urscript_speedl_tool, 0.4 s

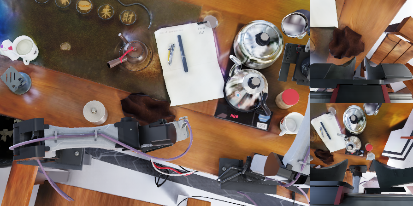R 397 1039 276, 5 89 45, 99 1 -13, 87. L -9 1239 113, 38 92 11, 25 2 -97, 31. Camera 1354, 0 98 18, 100 0 0

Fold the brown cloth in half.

speedl(in_tool([0.000, 0.000, 0.000, 0.00, 0.00, 0.00]), a=5) # right
rq_move(0) # right
speedl(in_tool([-0.001, 0.016, 0.028, 0.00, 0.00, 0.00]), a=5) # left
rq_move(166) # left
